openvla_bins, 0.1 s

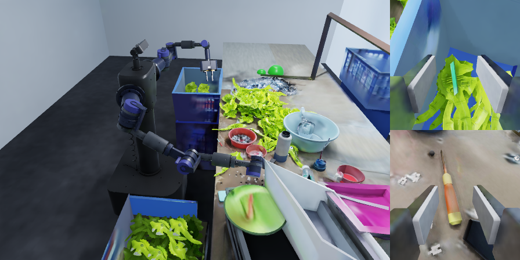R 480 248 1565, 53 33 78, 72 31 -62, 34. L 136 -461 2358, 10 99 8, -98 11 -16, 41. Camera 1135, 0 -83 -56

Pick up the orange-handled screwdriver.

128 129 130 129 128 129 97 128 128 128 128 128 128 114
